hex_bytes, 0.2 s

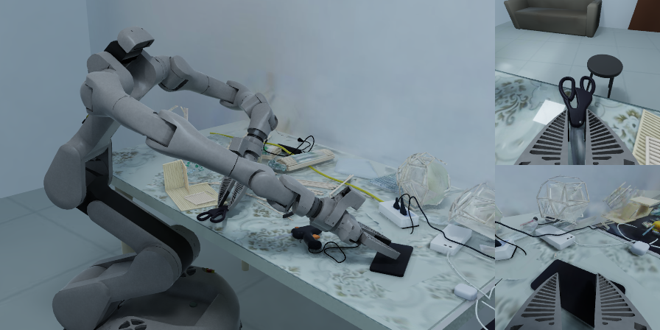R 384 753 1411, 86 51 7, 8 0 -100, 63. L -68 747 1682, -37 68 -63, -86 1 51, 29. Camera 792, 0 34 94, 100 0 0

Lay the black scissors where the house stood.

8008008008008008007937B782E855800800800DA8
